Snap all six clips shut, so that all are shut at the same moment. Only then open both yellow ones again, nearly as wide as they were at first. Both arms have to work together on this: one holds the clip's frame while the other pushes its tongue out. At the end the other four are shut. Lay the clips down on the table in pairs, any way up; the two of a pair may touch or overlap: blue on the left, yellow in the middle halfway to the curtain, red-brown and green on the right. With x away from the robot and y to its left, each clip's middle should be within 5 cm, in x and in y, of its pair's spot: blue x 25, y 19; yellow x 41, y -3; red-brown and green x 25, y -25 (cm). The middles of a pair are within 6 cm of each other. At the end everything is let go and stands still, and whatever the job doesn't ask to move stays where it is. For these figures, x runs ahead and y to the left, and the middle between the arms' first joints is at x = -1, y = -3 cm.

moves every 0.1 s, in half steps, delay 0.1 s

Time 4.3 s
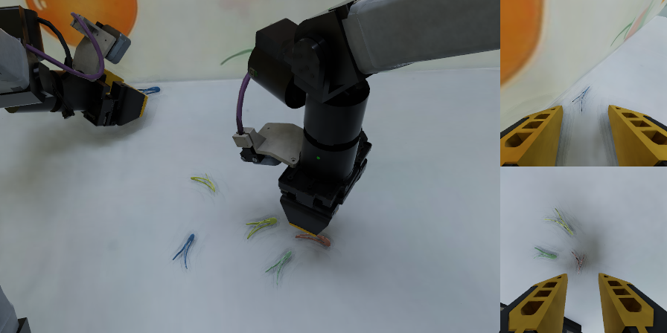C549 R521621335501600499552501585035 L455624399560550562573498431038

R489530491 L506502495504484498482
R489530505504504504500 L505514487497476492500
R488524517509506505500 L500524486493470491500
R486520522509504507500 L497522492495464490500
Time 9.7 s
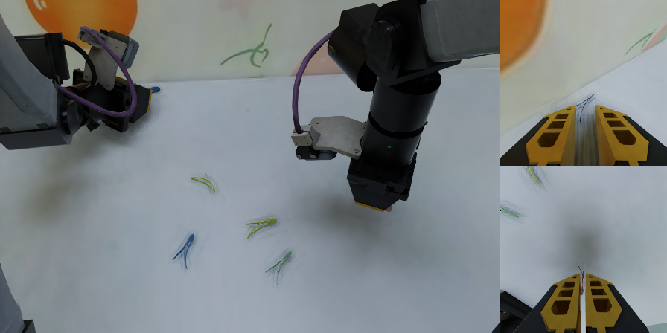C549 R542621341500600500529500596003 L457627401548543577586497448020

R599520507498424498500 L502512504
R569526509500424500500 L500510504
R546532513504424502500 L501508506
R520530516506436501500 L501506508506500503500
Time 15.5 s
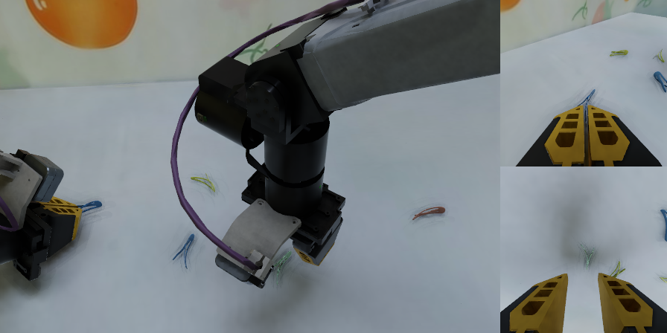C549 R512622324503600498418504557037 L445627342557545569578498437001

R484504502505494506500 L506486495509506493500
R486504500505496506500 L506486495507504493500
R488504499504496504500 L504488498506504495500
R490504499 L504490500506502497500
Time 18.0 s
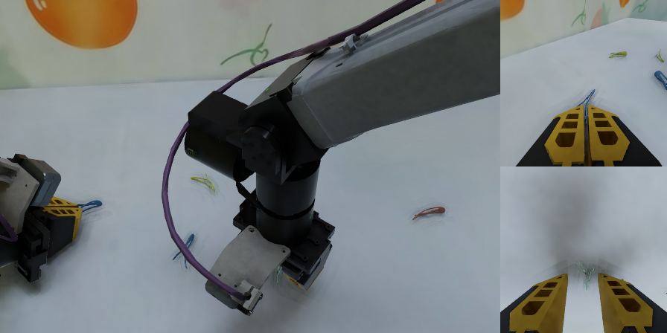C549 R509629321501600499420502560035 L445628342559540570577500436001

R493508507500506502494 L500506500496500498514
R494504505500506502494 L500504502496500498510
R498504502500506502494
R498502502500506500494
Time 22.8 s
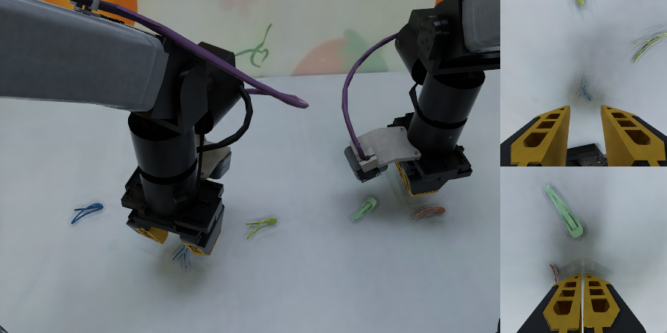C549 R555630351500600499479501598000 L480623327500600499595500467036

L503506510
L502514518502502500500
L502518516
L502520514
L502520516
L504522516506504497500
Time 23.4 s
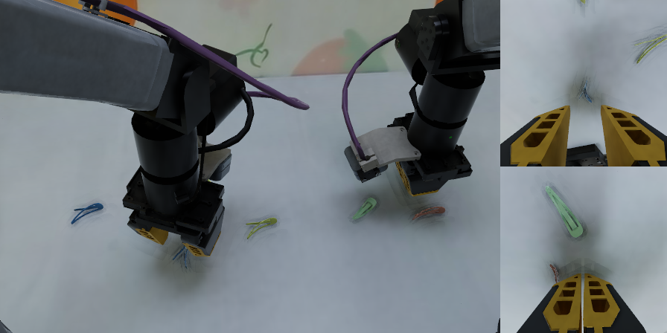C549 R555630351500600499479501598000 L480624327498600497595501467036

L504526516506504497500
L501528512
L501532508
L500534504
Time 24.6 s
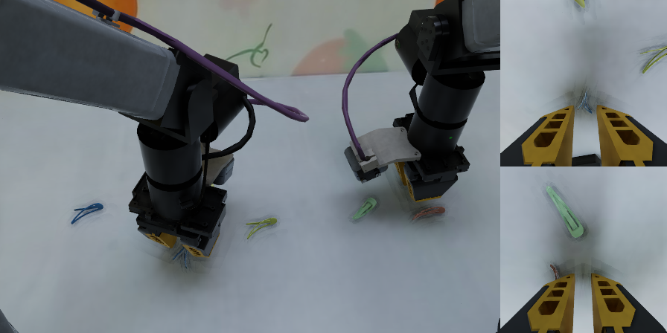C549 R555630351500600499479501598018 L480628328499600499595500467024

L498514502502502498495
L498510502500502498495
L500506502500502500495
L502502500500500500495
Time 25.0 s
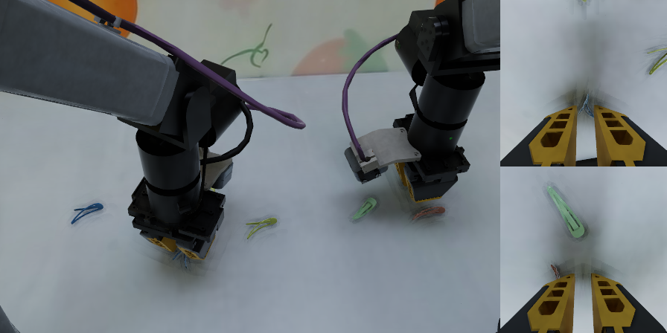C549 R555630351500600499479501598018 L480630329499600499594500466015

L502500498500500500495
L502500498500500500495
L500500498500500500495
L502498498500500500495
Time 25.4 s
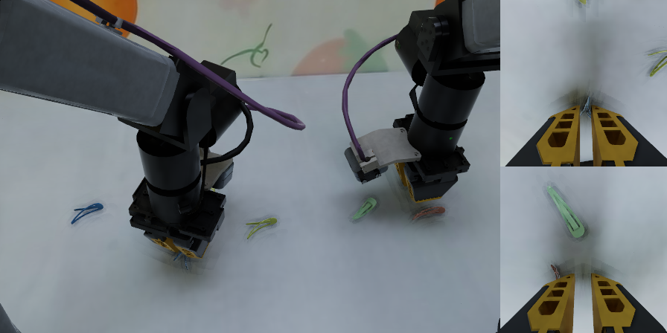C549 R555630351500600499479501598018 L480630329499600499594500466006

L502498498500500500495
hold
hold
hold
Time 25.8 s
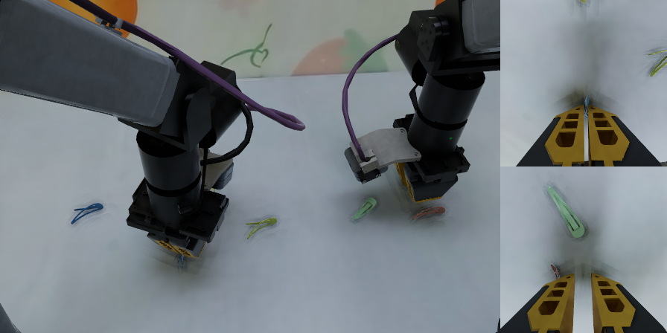C549 R555630351500600499479501598018 L480630329499600499594500466001

hold
R498492502 L496484500
R498484502 L494470501
R496476500500494500500 L486458502500478500500
R496468500500488500500 L480448502500458500500
R492462501500482500518 L471444507500434500500
R490456501502480500518 L465448508500420500500
R488456499502478500510 L460456504498412500500
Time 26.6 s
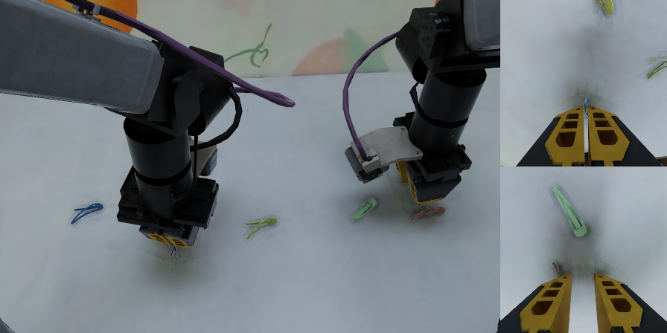C549 R555628351500600499475501597035 L476625330500600500599500489001

R483458496500476500500 L458462503498408500500
R479460494498476500500 L458466503500406500500
R479462492498476500500 L458468505500404500500
R477464490498476500500 L456472507500404500500
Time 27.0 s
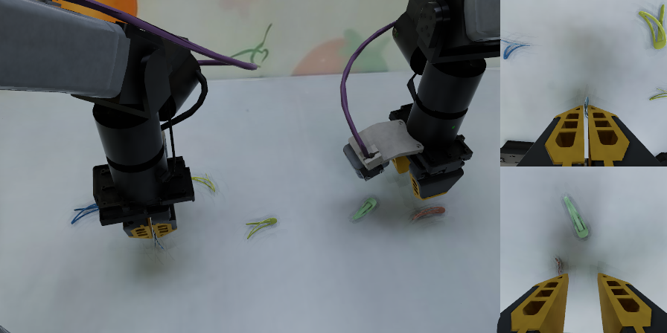C549 R553625351500600499466501594035 L470623331499600500594501533001

R477464490500476500500 L454478505500404500500
R475466491500476500500 L454482505500404500500
R473468493500476500500 L456486505500404500500
R473472493500476500500 L456494503500404500500
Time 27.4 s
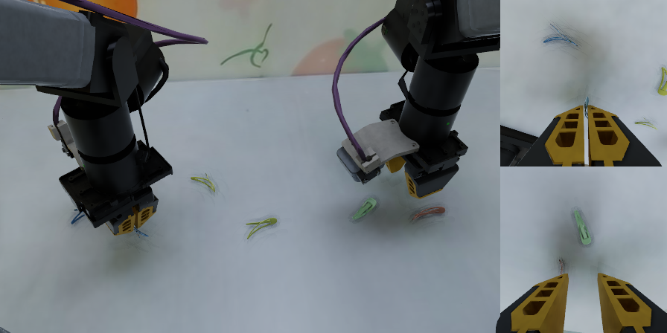C549 R550623350500600499456501590035 L462622332499600500570501572001

R473474493500476500500 L458500501500404500500
R473476491500476500500 L460510498500404500500
R473478491500476500500 L464518500500404500500
R473480491500476500500 L470526505502412500500
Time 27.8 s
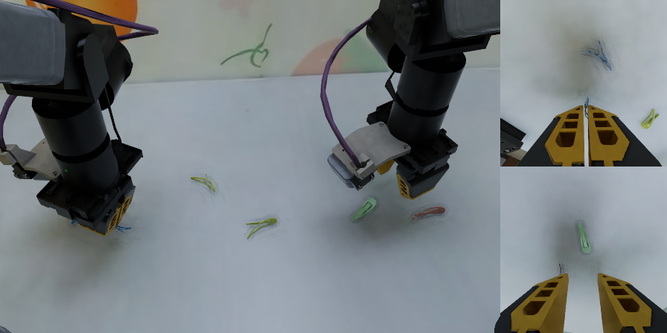C549 R547623349500600499448501586035 L456623332499600498536502593001

R473482491500478500500 L475532509502420500500
R475486491500478500500 L483534508502440500500
R475490491500478500500 L491532507500456500500
R481498492500476500500 L495520507502472500500
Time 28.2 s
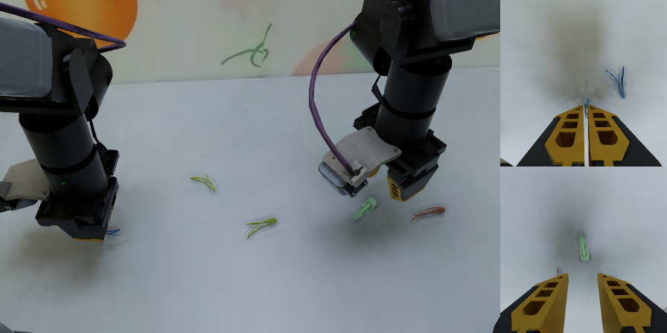C549 R543623348500600499440501580035 L453628332499600498500502600001

R483504494500476500500 L497514506502482500500
R489504495500482500500 L496510504500488500500
R492504497500488500500 L496508502500492500500
R494502499500492500500 L496506500498494500500
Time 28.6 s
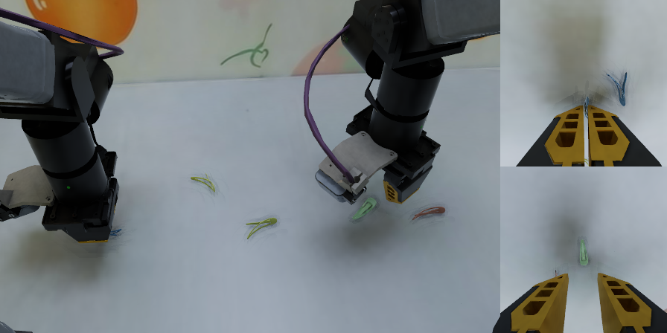C549 R541623347501600499434501575035 L453629333499600500495500600001

R494500499500492500500 L496504498498494500500
R494500499500494500500 L496504496498494500500
R494500499 L496504496498494500500
R494500499 L498504496
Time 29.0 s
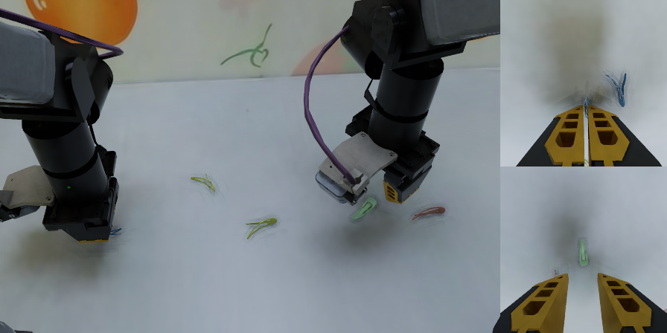C549 R541623347500600499433501574035 L453629333500600500493500600001

L498504498
hold
hold
hold
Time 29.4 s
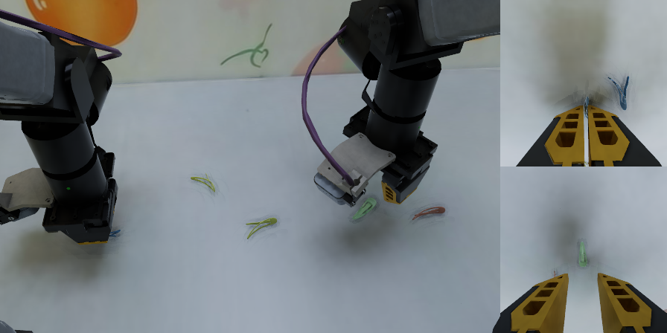C549 R540623347500600499432501573035 L452630333499600499492501600001

hold
L500500500500500500517
L500500500500500500517
L500500500500500500512
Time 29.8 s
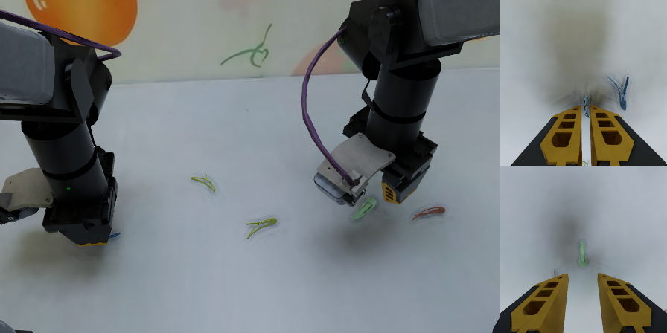C549 R540623347500600499432501573035 L452630333499600499492501600011

hold
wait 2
R498510496500498500500 L498484500
R493518491500496500500 L498466502
R495524490 L493454509500494500500
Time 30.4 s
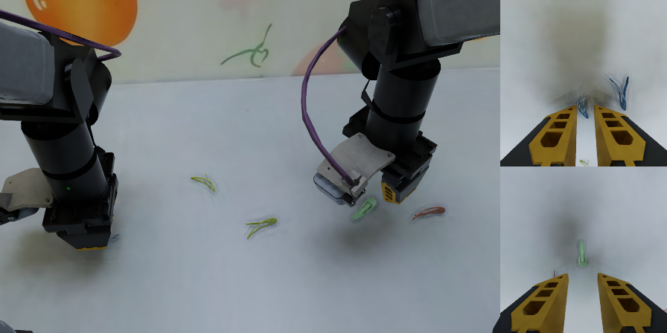C549 R540624347500600500431500572035 L452630333499600499492501600017

R497524492 L488440515500486500500
R500526498 L481440524500480500516
R502530498 L474446523500476500516
R502532496 L472462523498474498508
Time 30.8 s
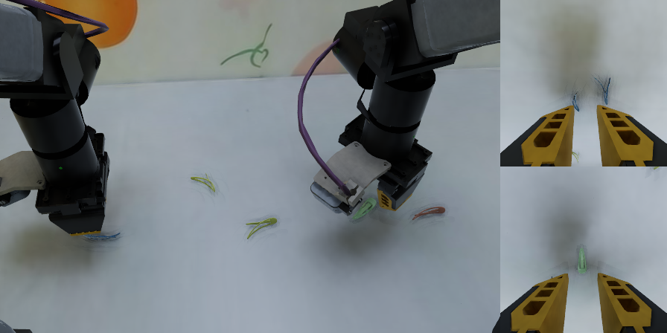C549 R539626346500600500430500572035 L449623338500600501483498599033

R502530496 L470478521494474499500
R502524500 L476498519492476499500
R502520500 L481510514492476499500
R502516498 L491506507496484498500
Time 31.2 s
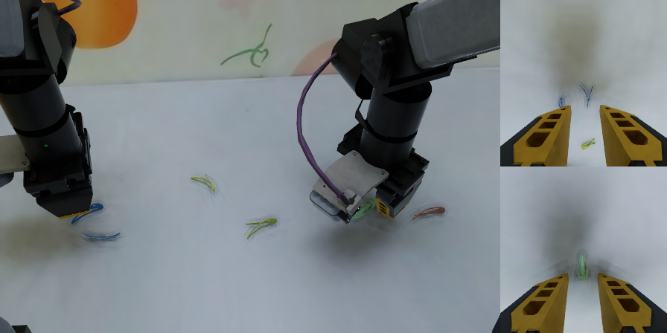C549 R539629346500600500430500572035 L445623341499600500471500596033

R502512496 L497496508500490500500
R503510494 L499488512
R503510494 L501488512
R503510494 L501488512
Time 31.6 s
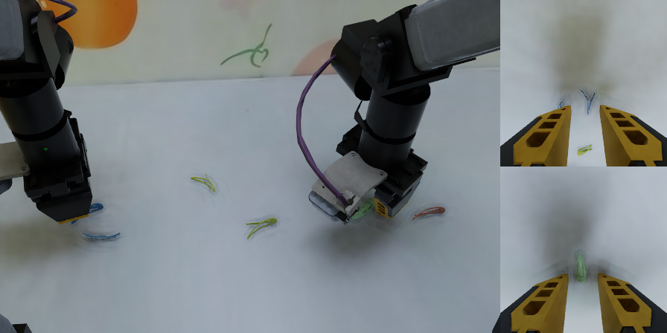C549 R539630346500600501430500572035 L444624341500600498466502594033

R503508494 L501488512
R502506496 L501490510
R502502498 L501492506
L502496500
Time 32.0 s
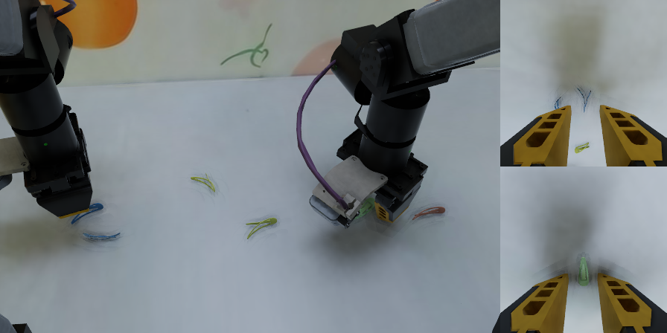C549 R540631345500600499430501572035 L444623342500600500465500594033

hold
hold
hold
hold
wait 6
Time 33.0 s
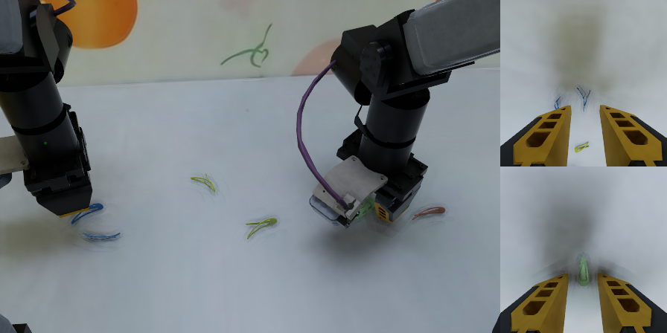C549 R540631345500600499430501572035 L444623342500600499465500594033

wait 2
R500502500 L502508496
R500506500 L505516491500502500500
R500506500 L503524492
R500504502 L503530492
R500504502 L504534498
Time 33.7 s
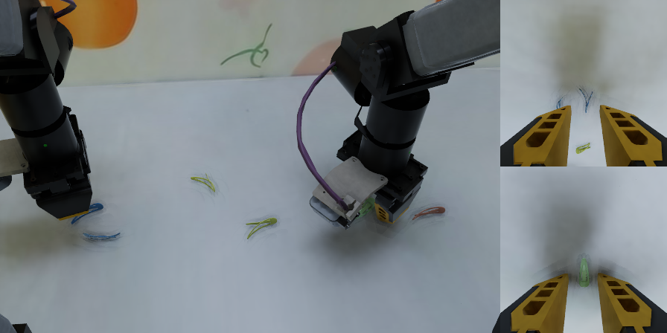C549 R540631345501600499430501572035 L444624341500600498465502594033

L502534504
L501536508
L501538510
L501540508
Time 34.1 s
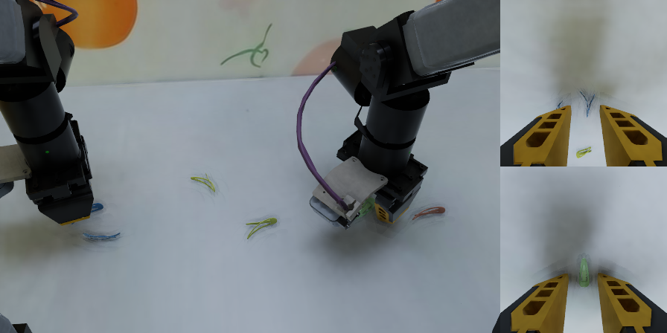C549 R540631345501600499430501572035 L444626341500600498465501594033

L501540506
L500534504
L500528502
L500522502
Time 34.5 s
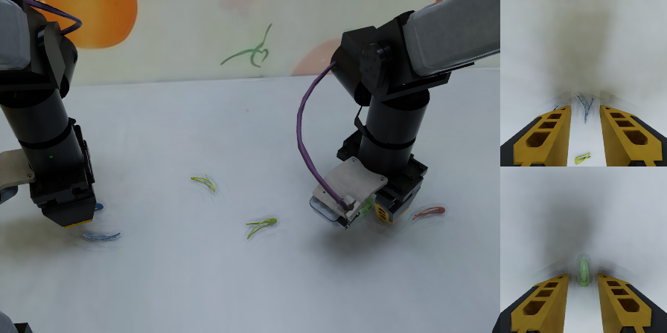C549 R540631345501600499430501572035 L444629342500600499465501594033

L502522500
L502522498
L502522498
L502518500
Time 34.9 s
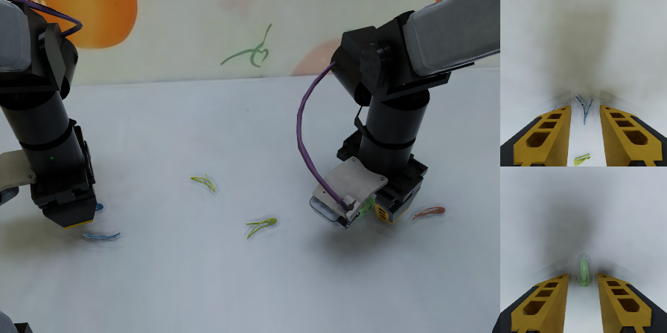C549 R540631345501600499430501572035 L444630342500600499465501594033

L500510502
L500504504
hold
hold
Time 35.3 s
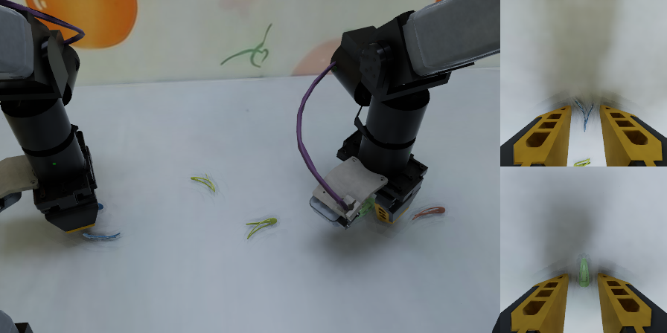C549 R540631345501600499430501572035 L444631342500600500465500594033

hold
hold
R500500502
R500496502
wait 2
R498496502500500500495 L500500498498500498495
R498496502500500500495 L500500498498500498495
R500496502500500500494 L500500498498500500494
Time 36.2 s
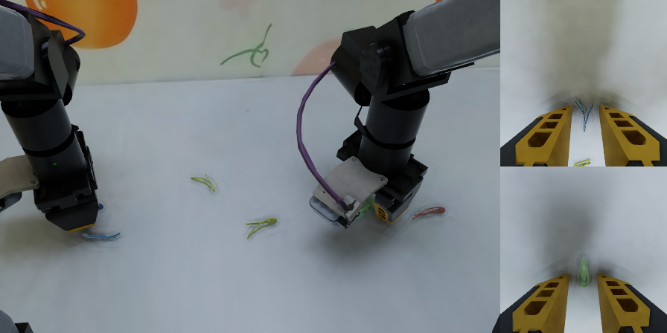C549 R540631345500600499430501572032 L444631342500600500465500594030

R500496502500500500494 L500500498498500500494
R500498502500500500494 L500500498498500498494
R498498502500500500494 L500500498498500498494
R500498502500500500494 L500500498498500500494
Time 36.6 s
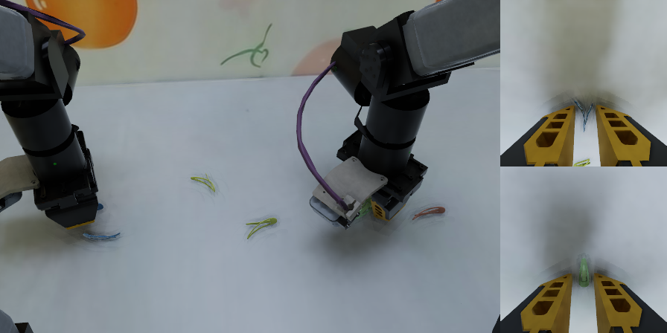C549 R540631345500600499430501572023 L444631342500600500466500594020

R500498502500500500494 L502500498498500500494
R500496502500500500494 L502500498498500500494
R498498500500500500494 L502500496498500498494
R498498500500500500494 L500500496498500500495
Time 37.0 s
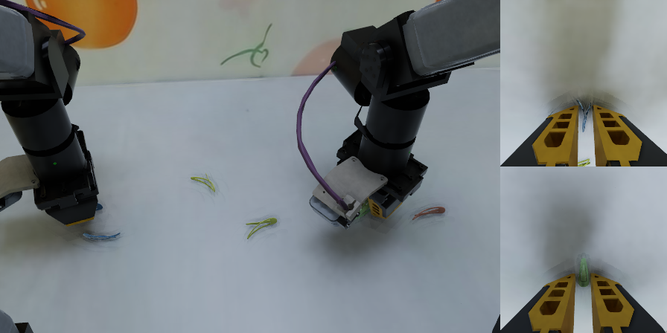C549 R540631346500600499430501572014 L444631343499600500466500594011

R500498500500500500495 L500500496498500500495
R500498500500500500495 L502500496498500500495
R500498498500500500495 L502500496498500498495
R500500498500500500507 L502500496
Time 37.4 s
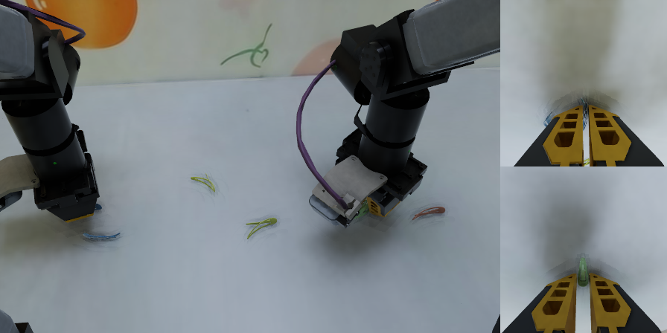C549 R539631346500600500430500572013 L444631343499600500466500594002

L502500496
L502500496
hold
R506480499 L502492498500500500507
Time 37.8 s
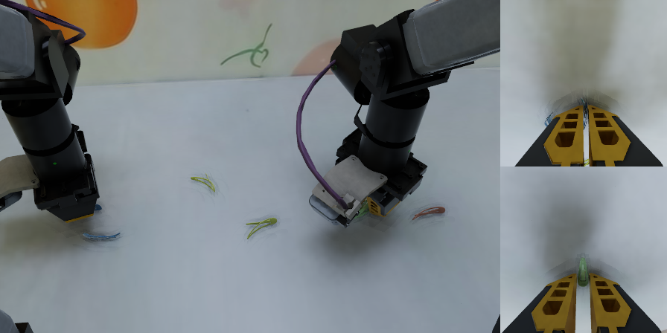C549 R539631346500600500430500572013 L444631342500600499466501594002

R510460501 L502484498
R527442509500514500500 L502476500
R544430517502530502500 L503468508
R567442523502542502500 L505462513508500499500
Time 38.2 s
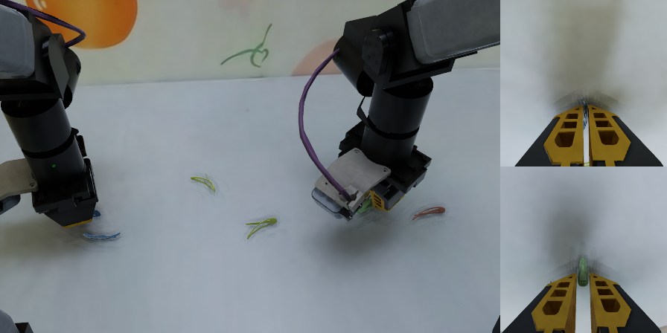C549 R542626347501600499433501574013 L444631339500600494466506594002

R579460520502548500500 L508458517512500501500
R576494516500550500500 L514464517514500500500
R572516516500550500500 L516472514514498500500
R550532517502550500500 L514484517514498500500
